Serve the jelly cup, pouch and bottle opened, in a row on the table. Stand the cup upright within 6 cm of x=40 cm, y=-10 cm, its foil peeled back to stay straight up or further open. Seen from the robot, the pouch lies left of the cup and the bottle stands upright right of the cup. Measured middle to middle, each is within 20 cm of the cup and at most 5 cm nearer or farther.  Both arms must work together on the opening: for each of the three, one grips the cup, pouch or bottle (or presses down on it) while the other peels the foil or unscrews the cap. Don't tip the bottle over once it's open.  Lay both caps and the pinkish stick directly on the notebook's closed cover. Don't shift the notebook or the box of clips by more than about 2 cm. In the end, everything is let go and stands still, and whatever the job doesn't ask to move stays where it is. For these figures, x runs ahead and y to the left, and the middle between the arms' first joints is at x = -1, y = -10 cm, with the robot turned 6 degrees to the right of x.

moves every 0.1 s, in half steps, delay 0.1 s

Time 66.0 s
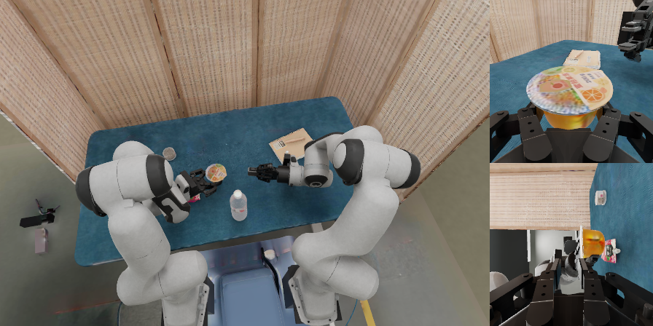C560 R501771396401499512499600497023e583663343 L467785399576529559561499421060e427654325

R430522483505516497500 L516480501500492502490
R441518489505512497500 L504482501500492502490
R454514497505510497500 L498484500502492502490
R471512501505508497500 L496484499502494502490
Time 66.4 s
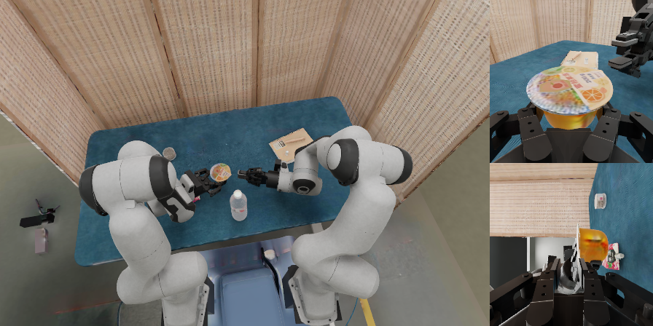C560 R491773394402500519499600497023e579663344 L470785399576529559562499421060e429654325

R477510502504506499500 L496484499502494502490
R479510504504506499500 L498484498
R477510506506506499500 L500488498
R475510505506504499500 L502492498
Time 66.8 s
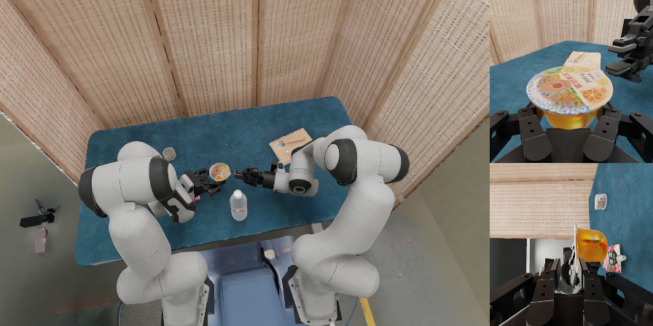C560 R488773394402500520499600497023e578663345 L470783399574529561563500423060e430653323

R475510505505504497500
R474508507505504497500
R474508509504504499500
R480508508504504499500 L500504502
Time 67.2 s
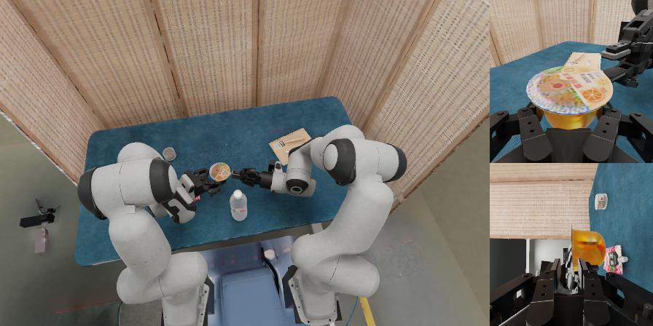C560 R485773394402500520499600498023e577664346 L470782398574529561564501423060e431651322

R486510508504504499500 L500504502
R491510506504504499500 L500504502
R493510505504504499500 L500504502
R493510505504504499500 L500504502
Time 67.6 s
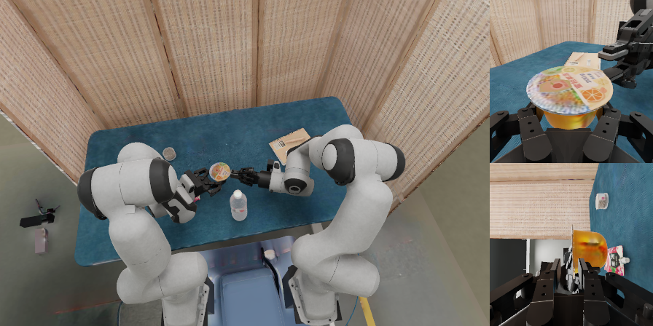C560 R483773395402500520499600498023e576664346 L470782398574529561564501423060e431651322

R493510505505504497500 L500504502
R493508503 L500504502
R495504503 L500504502
L500504502
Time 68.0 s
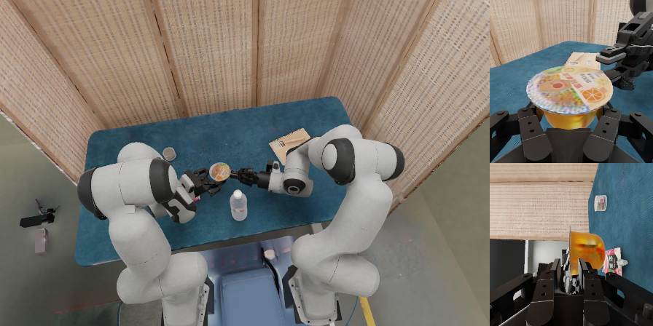C560 R483775395402500521500600499023e577665347 L470782398574529561564501423060e431651322

hold
hold
L499500504
hold
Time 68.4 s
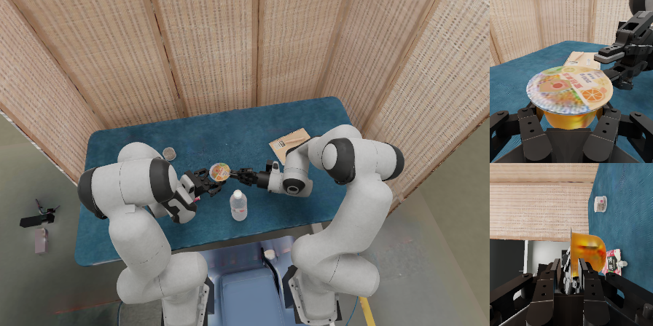C560 R482775396402500522500600500023e577665347 L470783398574530561564500423060e431652322

hold
hold
hold
hold
R502498498500500500477
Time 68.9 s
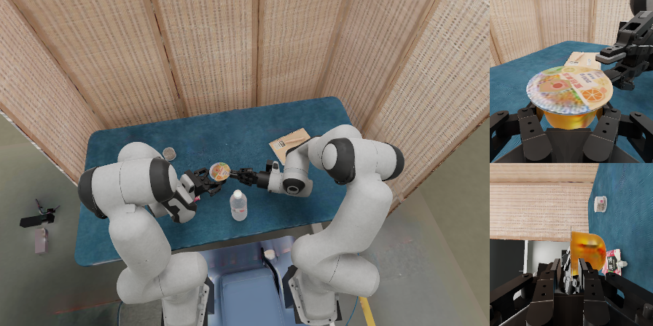C560 R482775396402500522500600500023e577665347 L470783399574529561564500423060e431652322

R502498498500500500477
R502498498500500500481
R500496498500500502491
R500494498
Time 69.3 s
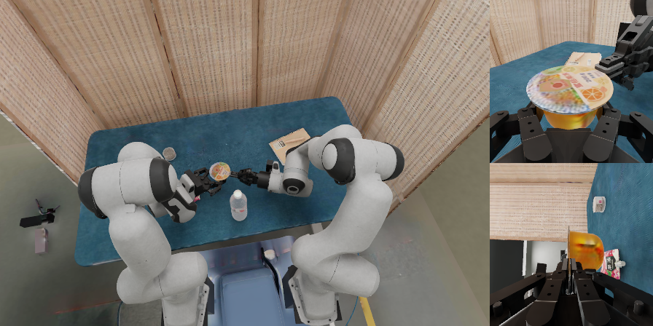C560 R483775396402501522501600499003e577665347 L470783399574529561564500423060e430652322

R500494498
R500494498
R500494498
R500494498
R500494498
R500494498
R500496498
R500496498
R500496498
R500496498
R500496498
R500496500
R500496500
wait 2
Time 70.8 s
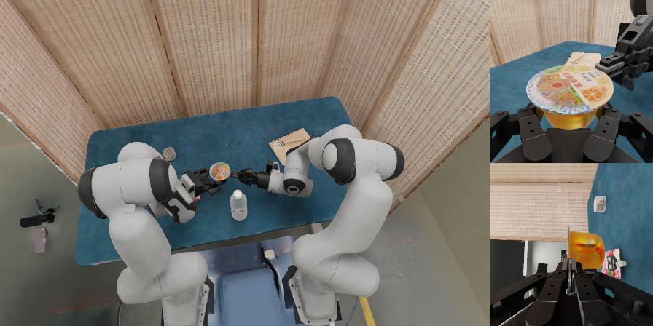C560 R483775395402501522500600499003e577665347 L470783399574529561564500423060e430652322

hold
R500492500492500499497
R500488500485500495497
R500486502485500495497
R500484502481500490497
R499482504478500488497
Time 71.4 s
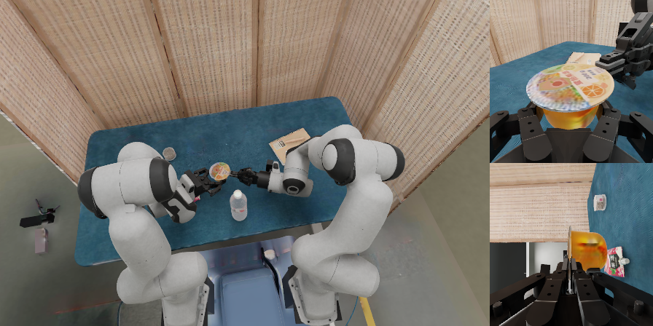C560 R483774395402501522500600494003e576664346 L470783399574529561564500423060e430652322

R499480504474500485497
R499478504473500483497
R501478504471500480497
R501478506471498480497
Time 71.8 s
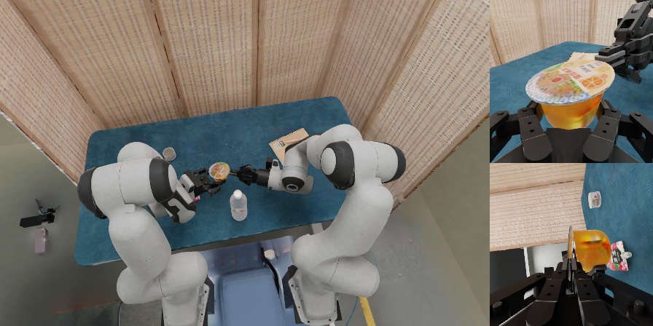C560 R482771396403506521502598482003e574660341 L470783399574529561564500423060e430652322

R501480506473498481497
R501480506473498481497
R500482508473498481497
R500482508473498481497
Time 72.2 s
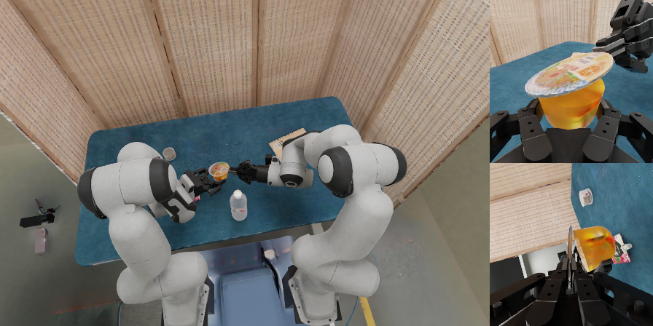C560 R482768396403514520507595468003e570655336 L470783399574529561564500423060e430652322

R500482510473498481497
R498482510475498481497
R498484512475498481497
R497484516475496481497
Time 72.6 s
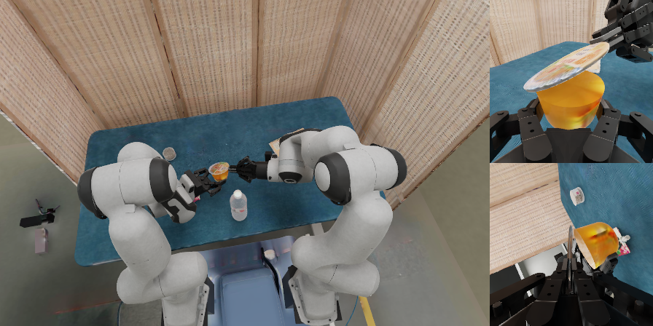C560 R482766397404521517512589455003e567651330 L470783398574529561563500423060e430652322

R495482517473496481497
R495482517473498481497
R494482519475498481497 L497500504
R494484519475498481497 L497500504
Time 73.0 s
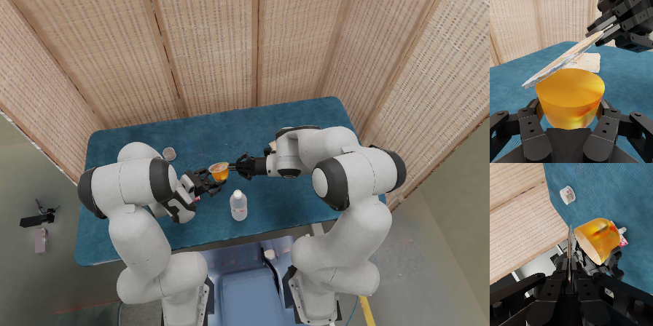C560 R481764398405527513516582445003e565649327 L470783398574529561563500423060e430652322

R494484521475498481497 L497500504
R494484521475500481497 L497500504
R494484523475500481497 L497500504
R494486523475500481497 L497500504
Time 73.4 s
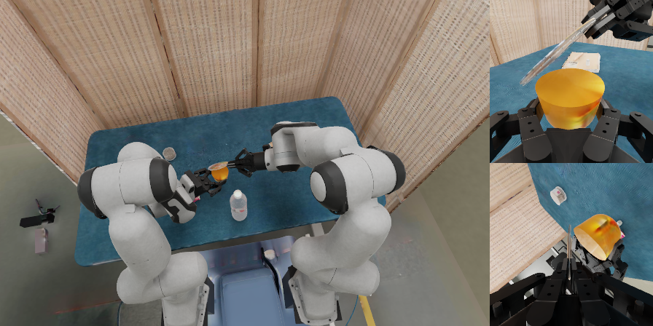C560 R481762400406534507521572434003e563648325 L470783398574529561563500423060e430652322

R494486523473500481497 L497500504
R493486525475500481497 L497500504
R493486525475500481497 L497500504
R491488525475500481497 L497500504
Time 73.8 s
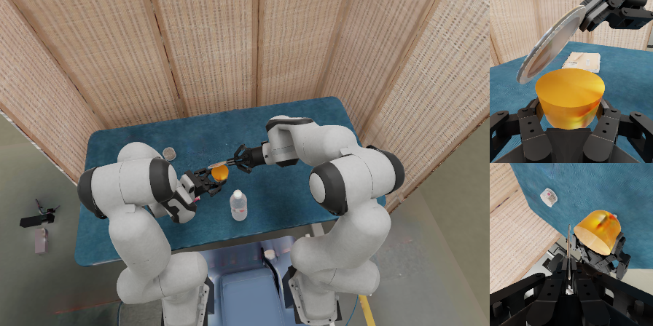C560 R480760402408540501526561425003e563648325 L470783398574529560563500423060e430652322

R491488527475502483497 L497500504
R491490527475502483497 L497500504
R491492529474502485497 L495500503
R490494531472500485497 L495502503
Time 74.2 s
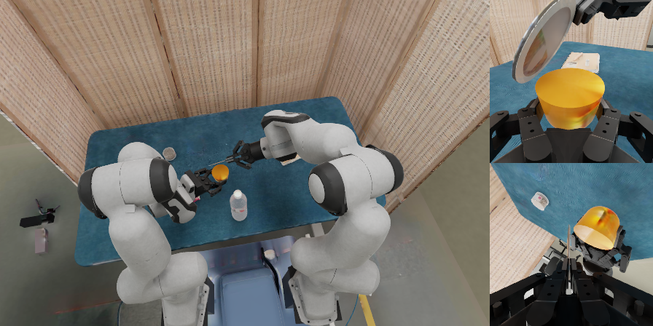C560 R480758403411545495529549418003e562648325 L471783398574529560563500422060e431652322

R488494532472500485497 L493502505
R490494533472500487497 L493502505
R490496533472502487497 L493500505
R489498535472502489497 L495500505
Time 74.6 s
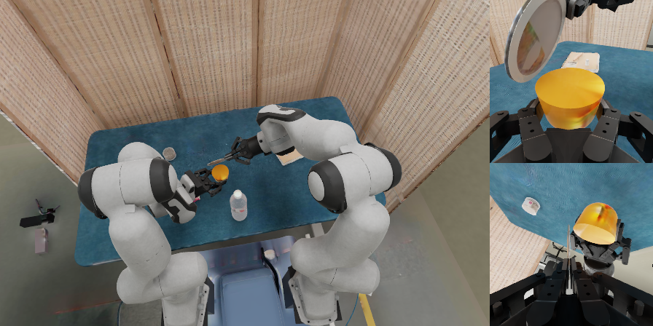C560 R478757405414550488533536412003e562649327 L471783398574529560563500422060e431652322

R491498535472502489497 L495500505
R491498535472502489497 L495500505
R491500535472502489497 L497500506
R491500535472502489497 L497500506
